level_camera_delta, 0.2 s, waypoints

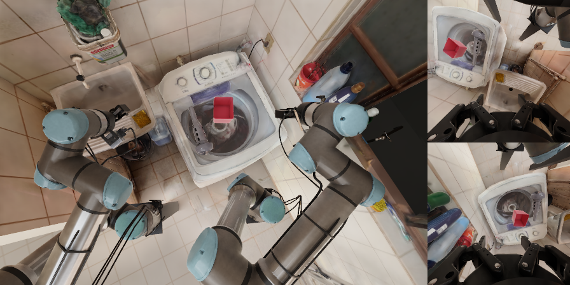R 322 681 303, -5 89 46, -99 0 -12, 88. L -327 700 257, -8 92 38, -75 20 -63, 88. Camera 993, 5 97 25, 100 -5 0

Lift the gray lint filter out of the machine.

L555532513492452480500
